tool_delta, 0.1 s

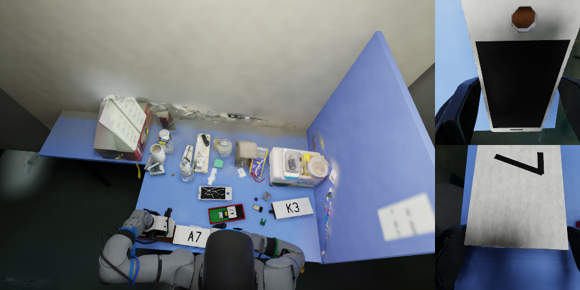R -5 1001 116, -70 71 8, 11 -1 99, 81. L -229 941 149, 15 99 -3, -10 -1 -99, 64. Camera 1026, 1 87 50, 100 -2 0

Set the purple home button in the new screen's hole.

R500500483501499501501 L503485488502508499489
